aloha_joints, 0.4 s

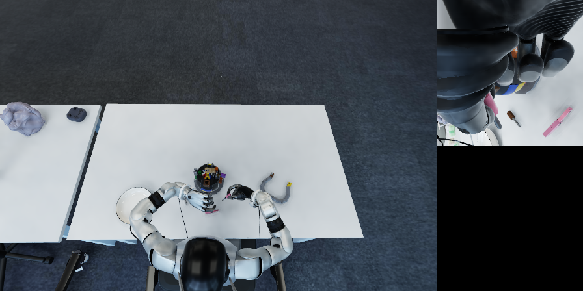R joints -22 -52 19 -15 41 51 38, 265 -66 162, -21 97 14, 80 25 -54, 12, tips -41 80 126, -39 105 126, -32 75 77, -47 78 73, -57 81 60. L joints -47 51 -57 1 79 -38 69, 212 -7 195, -2 -76 -65, -58 -52 63, 15, tips 15 82 129, 12 110 128, 14 81 76, 29 84 75, 42 84 66. Camera -6 -28 1121, 48 2 -88, 8 -100 2
[-0.815, 0.891, -0.991, 0.010, 1.381, -0.670, 1.196, 0.17, 0.015, 0.082, 0.129, 0.012, 0.110, 0.128, 0.014, 0.081, 0.076, 0.029, 0.084, 0.075, 0.042, 0.084, 0.066, -0.376, -0.914, 0.338, -0.256, 0.708, 0.884, 0.664, 0.14, -0.041, 0.080, 0.126, -0.039, 0.105, 0.126, -0.032, 0.075, 0.077, -0.047, 0.078, 0.073, -0.057, 0.081, 0.060]

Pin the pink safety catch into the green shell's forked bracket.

[-0.815, 0.891, -0.991, 0.010, 1.381, -0.670, 1.196, 0.22, 0.015, 0.082, 0.129, 0.012, 0.110, 0.128, 0.014, 0.081, 0.076, 0.029, 0.084, 0.075, 0.042, 0.084, 0.066, -0.219, -0.875, 0.150, -0.260, 0.510, 0.591, 0.354, 0.00, -0.041, 0.079, 0.126, -0.039, 0.105, 0.126, -0.032, 0.075, 0.077, -0.047, 0.078, 0.073, -0.057, 0.081, 0.060]
